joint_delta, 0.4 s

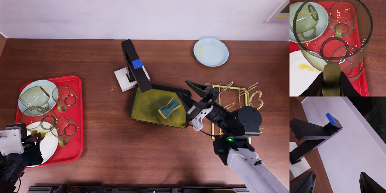R joints -3 78 28 53 -51 -52, 353 -125 250, 66 75 2, 43 -40 81, 47. L joints 50 42 40 -49 29 32, 200 358 193, 73 12 -67, 13 -99 -4, 17. Camera 149 -1 707, 36 1 -93, 2 -100 0

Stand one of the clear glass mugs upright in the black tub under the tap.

R519563612413423343499 L298486522527461422483
